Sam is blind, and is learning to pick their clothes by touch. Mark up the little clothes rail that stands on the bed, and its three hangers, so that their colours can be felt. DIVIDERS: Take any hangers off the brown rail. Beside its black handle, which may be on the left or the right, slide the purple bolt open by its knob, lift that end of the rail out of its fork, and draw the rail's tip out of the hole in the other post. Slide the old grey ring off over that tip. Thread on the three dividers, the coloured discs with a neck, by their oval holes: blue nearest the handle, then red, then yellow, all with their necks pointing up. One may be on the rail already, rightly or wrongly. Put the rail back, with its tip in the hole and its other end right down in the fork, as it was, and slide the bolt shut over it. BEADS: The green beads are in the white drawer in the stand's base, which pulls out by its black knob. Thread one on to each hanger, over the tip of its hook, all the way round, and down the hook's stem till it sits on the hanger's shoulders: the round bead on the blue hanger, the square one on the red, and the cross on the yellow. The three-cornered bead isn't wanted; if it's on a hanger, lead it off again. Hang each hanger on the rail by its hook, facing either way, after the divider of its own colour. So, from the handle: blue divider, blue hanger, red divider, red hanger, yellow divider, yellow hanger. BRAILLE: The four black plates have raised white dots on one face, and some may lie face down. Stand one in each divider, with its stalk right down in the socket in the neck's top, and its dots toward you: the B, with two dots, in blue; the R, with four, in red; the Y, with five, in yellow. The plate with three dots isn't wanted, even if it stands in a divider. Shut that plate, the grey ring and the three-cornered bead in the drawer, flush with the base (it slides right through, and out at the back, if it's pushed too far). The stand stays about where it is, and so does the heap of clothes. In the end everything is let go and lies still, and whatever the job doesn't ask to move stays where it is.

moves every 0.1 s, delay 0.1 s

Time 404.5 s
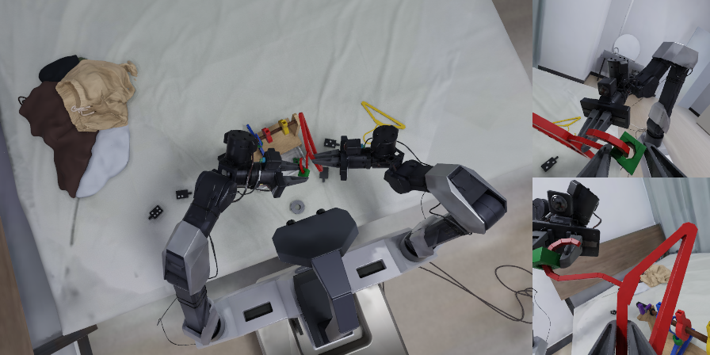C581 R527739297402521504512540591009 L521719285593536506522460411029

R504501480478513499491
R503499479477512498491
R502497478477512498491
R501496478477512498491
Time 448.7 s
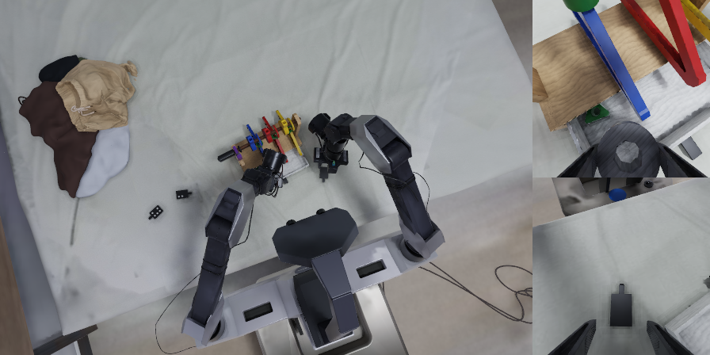C581 R549812305497595469400500508046 L497816298502598521600499495049

L497520501
L498513501
L498509501
L498504502
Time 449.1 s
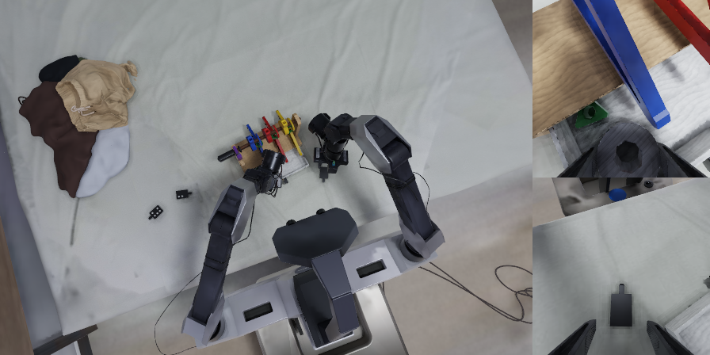C581 R549812305497595469400500508046 L496822298501598520600500495049

L498501501
L498500501
L498500501
L498500501
L498500501
L498500501
hold
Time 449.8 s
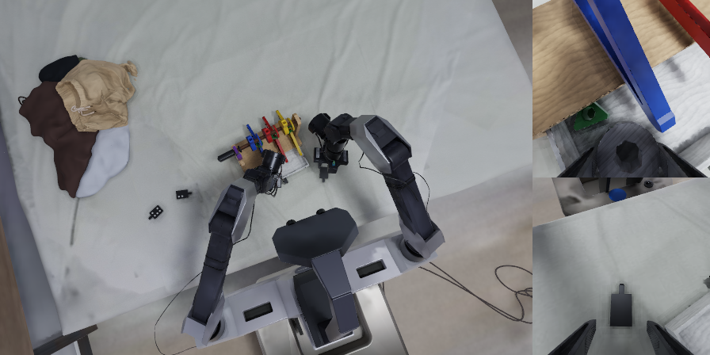C581 R549812305497595469400500508046 L496823298501598520600500496049

hold
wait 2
R500507496 L500500500500500500514
R499513492 L500500500500500500508
R500522488 L500495499500500500505
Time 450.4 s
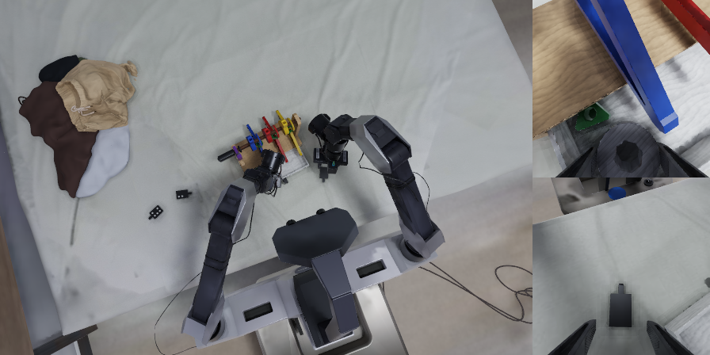C581 R549813304497595469400499507046 L496823298501598520600500496054

R500528487 L501490497
R501526489 L501483497
R501522492 L500478497
R500514496 L501479498
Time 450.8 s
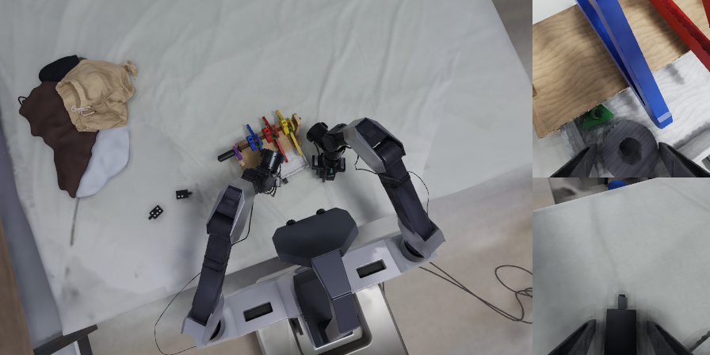C581 R548822300497595469400499507046 L495819298501598520600500496057

R500510497 L502483499
R500505499500500499460 L502491498
R500502499500500499460 L501496498
R500500500500500500467 L501499498
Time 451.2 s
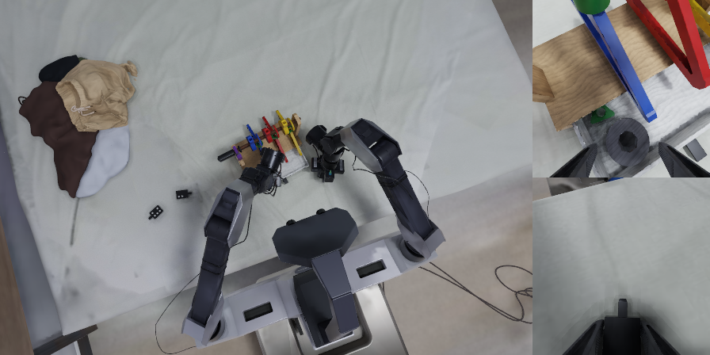C581 R548826299498595469400500507031 L496814298502598521600499496057

R500500500500501500471
R500500500500501500471
R500500500500500500471
hold
hold
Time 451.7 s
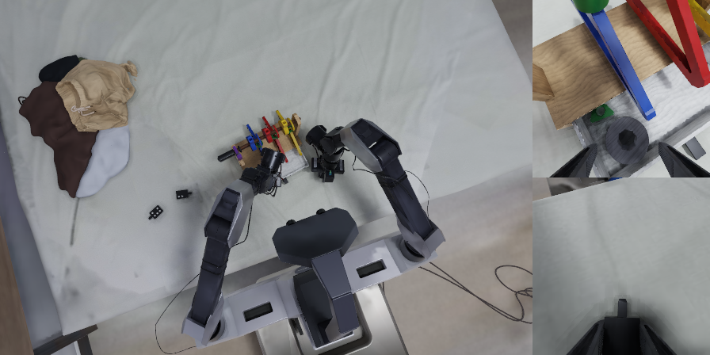C581 R548826299498595469400500507029 L496814297501598521600499496057

hold
hold
R506491497496508498490 L506495501501503499489
R512483493493516496490 L513490502503506498489
R520483488488525492490 L522485502505510497494
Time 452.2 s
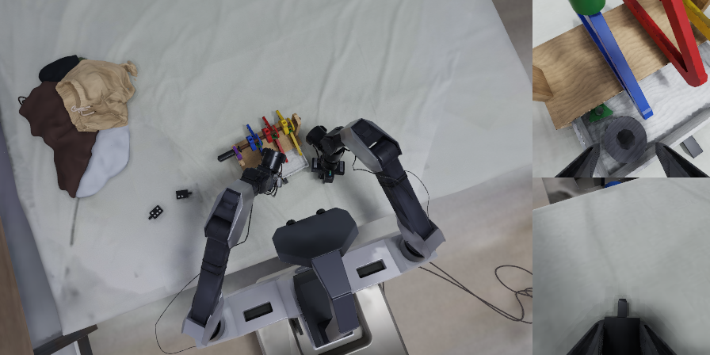C581 R549825298497594465401502514029 L497813297502598521600499494049

R523485486486531490490 L528482501507512497500
R525489484484532488490 L530482500508512497500
R523491483484532488490 L531483499508513496500
R520492484484532487490 L531485498508513496500
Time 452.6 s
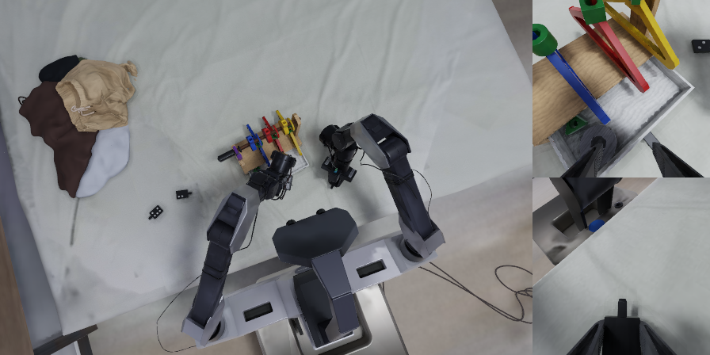C581 R557819291492585449417523551029 L507807297509595529597497478046

R520491484483532486490 L530485497508513496500
R518491485482531486490 L531485495508513496500
R516491485482531486490 L531485495508513497500
R514490486482531485490 L531486494509513497500
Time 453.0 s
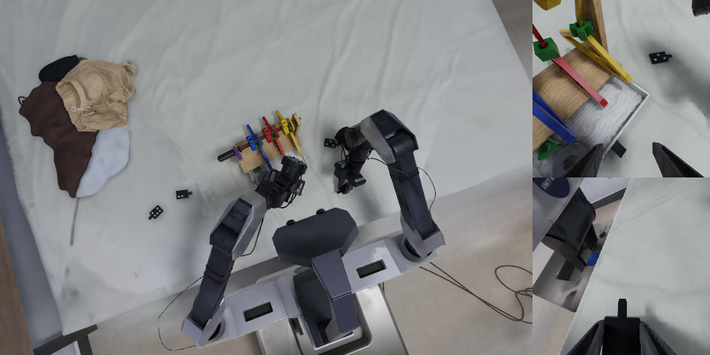C581 R563816285480574435454551573029 L518802296519591537592497460046

R513490486481530485490 L531487493509513496500
R511489488480529485490 L530487491509513496500
R510489488479529484490 L530486491509512496500
R508489490479529484490 L530486489509512497500
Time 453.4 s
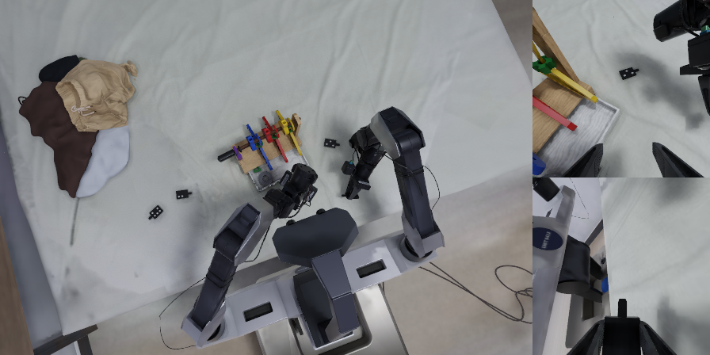C581 R567811279465561429499576565029 L530797293530585543583499444046

R507488491478528485490 L530486488510513497500
R506487493478528485490 L529487487510513496500
R506487494477528485490 L529487487510512496500
R505487496476527486490 L528488486510512497500
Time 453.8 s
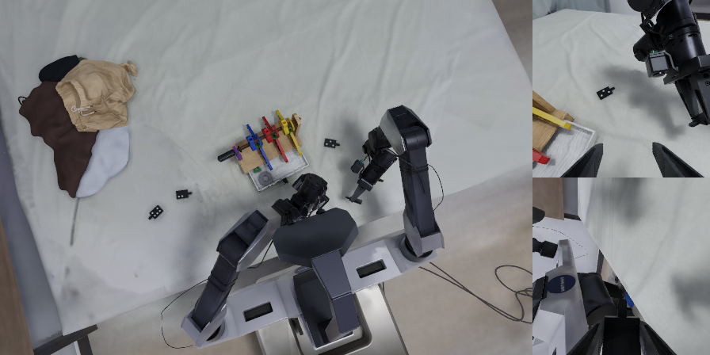C581 R569807276448548429538587531029 L541792289542577548572505431046

R504488498475527486490 L528488484511513497500
R504488500474526486490 L527489482511512497500
R504487501474526487490 L527489481511512497500
R503488503474525488490 L527490481511512497500
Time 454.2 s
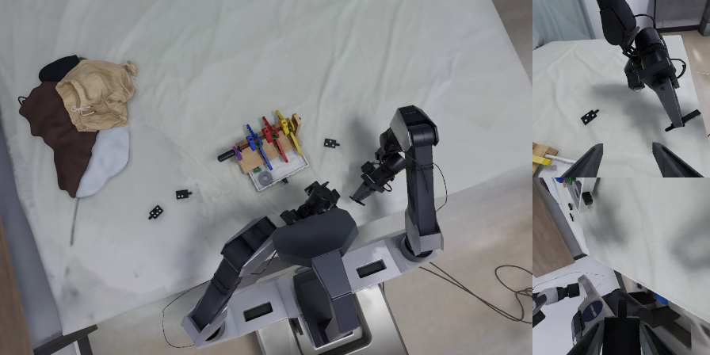C581 R570802276430536438558579481029 L551786283553567552560514421046

R503488503473525488490 L526492480511512496500
R503489505472525489490 L527495480512512497500
R504488507472525490490 L527497479512512497500
R504491507476521493490 L527503487509509497500
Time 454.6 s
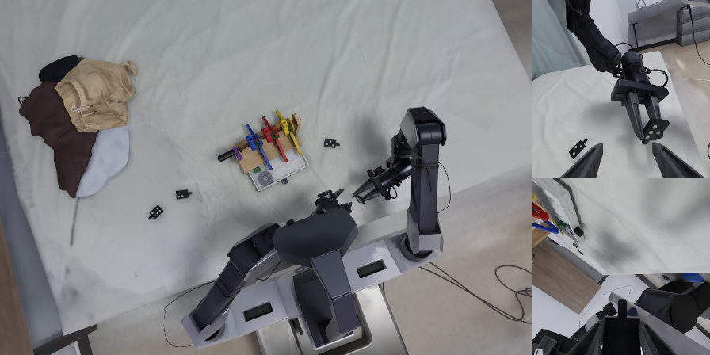C581 R570797278416527453553552434029 L562781276564555553547527416046

R503493506481517495490 L525510495506506498500
R502497503489509497490 L517512501503503500500
R502499501497503499490 L509511503
L504506503
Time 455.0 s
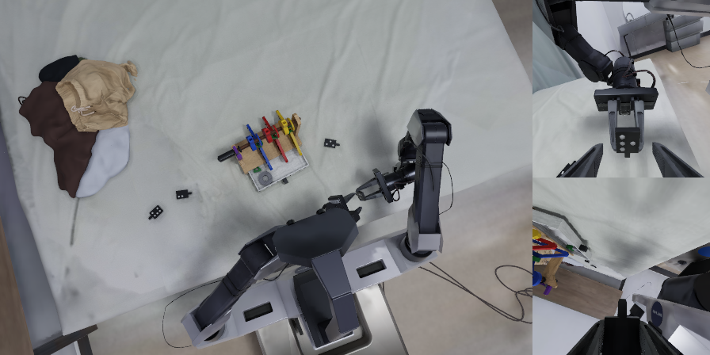C581 R571795279410523464542533415029 L569784274569550552542532415046

L501502502
hold
hold
L504505504
L508508507
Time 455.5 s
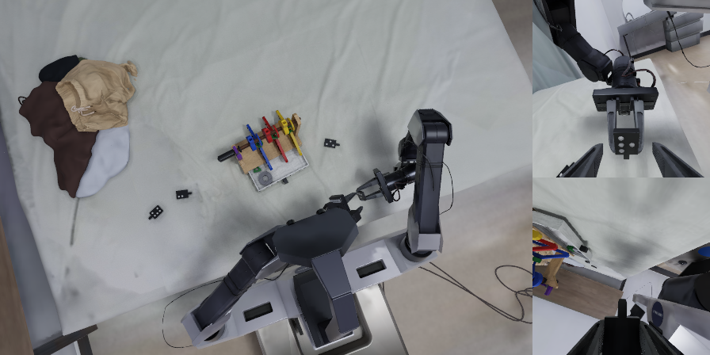C581 R571795279409523465542533415029 L570784274569549552541532415046

L510511509
L510513509
L508511508
L506509505
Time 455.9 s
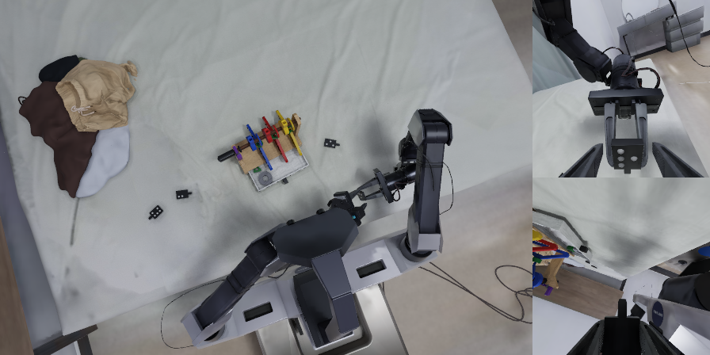C581 R571795279409523465541532415029 L574787277570549552541532415046

L503505503
L501503502
L500502502500500500460
L499501501500500500460
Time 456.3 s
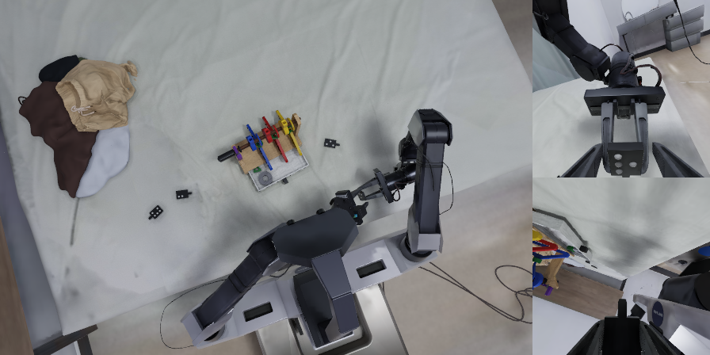C581 R571795279409523465542532415029 L575788278570549552541532415038

L499502501500500500469
L500501500500500500471
L500501500500500500472
L500502500500500500472
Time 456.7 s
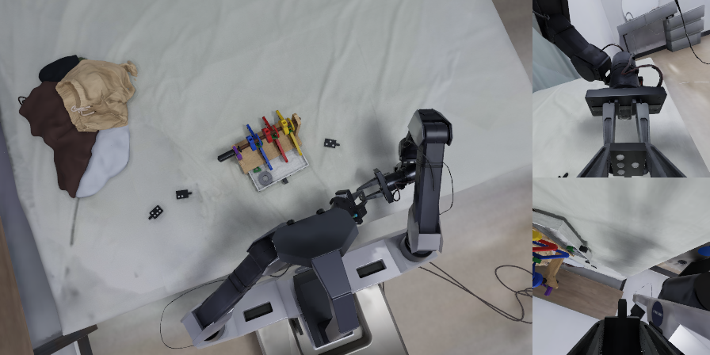C581 R572795279409523465542532415029 L575788278570549552541532415029

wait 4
R499499500500500500514
R499499500500500500513
R500499500500500500510
L500498501
L500496501
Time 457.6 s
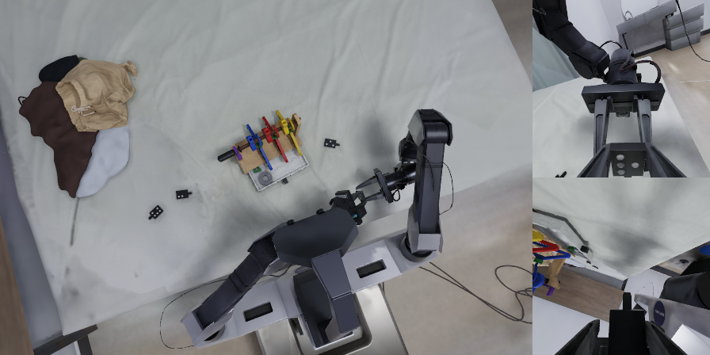C581 R571794280409523466540532414040 L575790278569550552541532415029

L500497501
R509499503 L500497501
R518497507501499500500 L500497501
R528495513501500500507
R534494516500501500507
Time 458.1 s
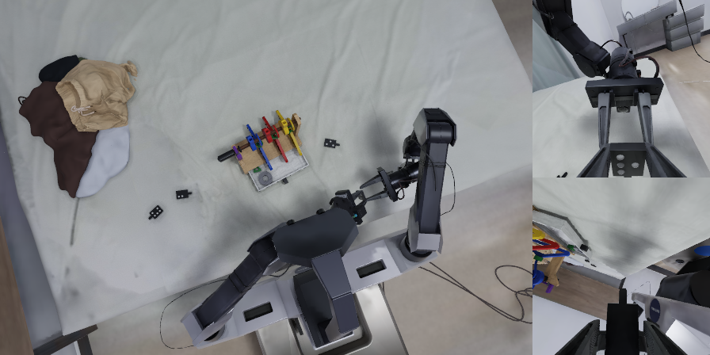C581 R576793281410523463543533416041 L575789278570549552541532415029

R526506512514494500500 L492491505498495500490
R515518506529486500500 L484481512497490500490
R506523504535481500500 L467479525496480498490
R503522507535479500500 L453485534494471497490
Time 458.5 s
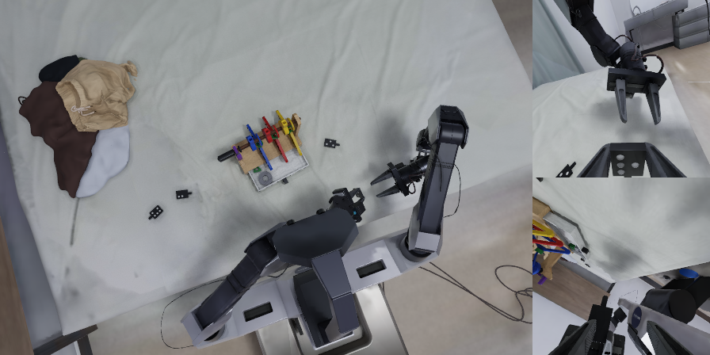C581 R585797284415532459552552433046 L571785281564551557550529418029

R501522511535478501500 L443493535493468498490
R499521515536479501500 L442494532494468497490
R498520520536479501500 L440490527496468496490
R496518522535478501500 L439488524498469496490
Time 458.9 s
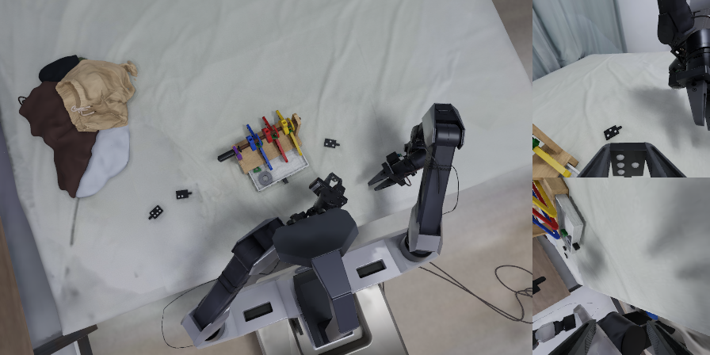C581 R586806288427554457565574483046 L549783295536556575583519447029

R494516526535478501500 L439484519499469496490
R492514529535478502500 L439480517501469496490
R489510534535478502500 L441474513503470495490
R487507536534478501500 L441471510504471495490
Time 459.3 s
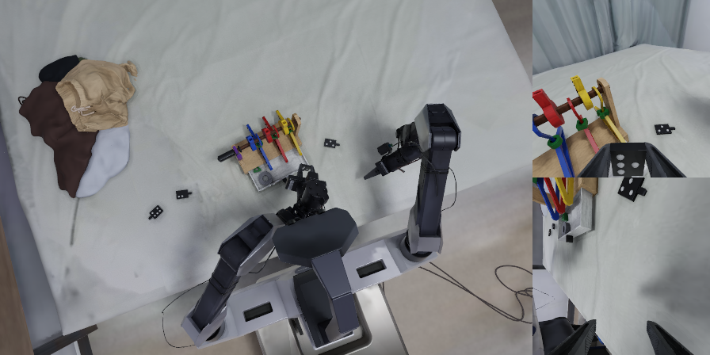C581 R584813299438572468560569540046 L525777302503555583599512489029

R483502538535478501500 L442467507505472495490
R480498540535479501500 L443464505506472495490
R475493541535479502500 L447458505508474496490
R472490542535480502500 L451453506509476496490
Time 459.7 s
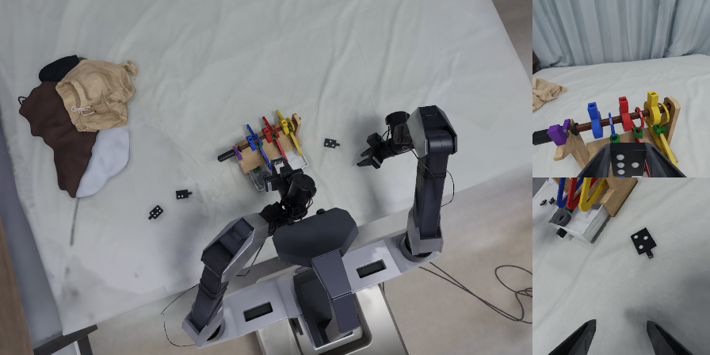C581 R578814315445583489540538583046 L502766304472551581595505529029

R471493536531483502500 L472468511506485497490
R471497530526486502500 L490485516503495499490
R480502515514492501500 L499503510
R489506505504498500500 L500510503
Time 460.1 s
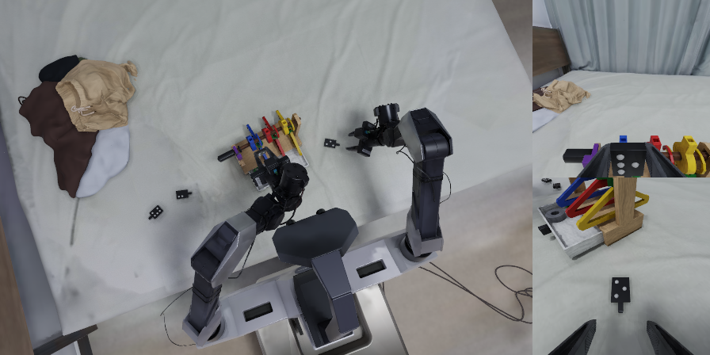C581 R567812329443581511520501598046 L492754308459546579589499546029

R497506499 L501508500
R498503499 L501505500
L500502500
hold
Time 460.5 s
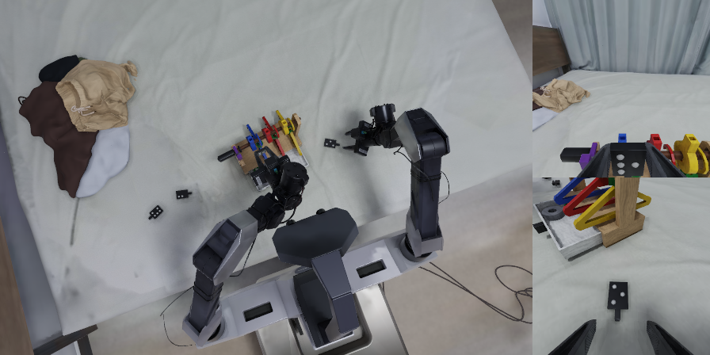C581 R566813330443581512519499598046 L492756309459546579589499546029

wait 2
L502501508
L504500515
L506500524501500501490
L507501528
L507503530501499501490
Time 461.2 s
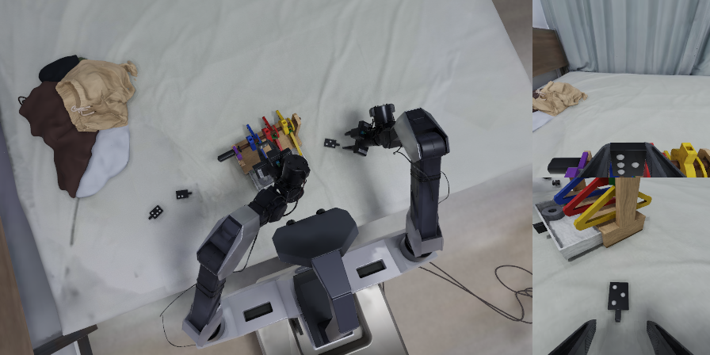C581 R565813330443581512519499598046 L494755315459545580589499546029

L507503530501500502490
L506505525
L505506519
L503508510
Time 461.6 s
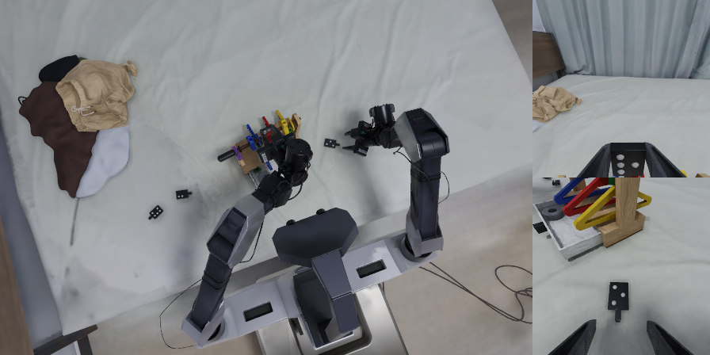C581 R565813330443581512519499598046 L496755326459543580589500546029

L502510503
L500507500
L500503500
hold
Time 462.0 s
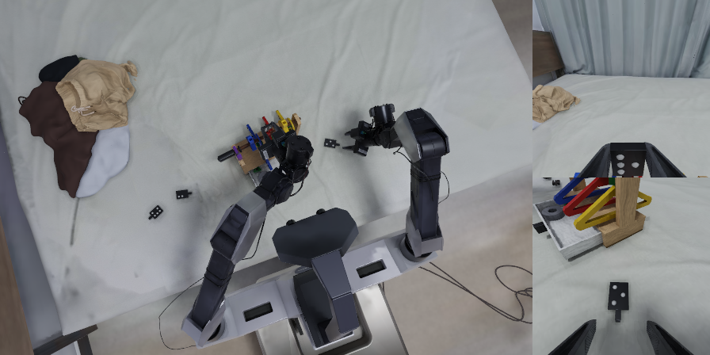C581 R565813330443581512519499598046 L497758328459543580589500546029

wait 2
L500503500
L500506500
L500508500
L500509500
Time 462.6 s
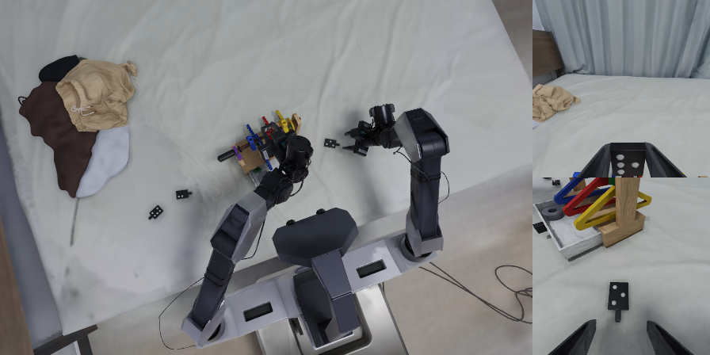C581 R565813330443581512519499598046 L497759328459543580589500546029

L500509500
L500509500
L500508500
L500509500
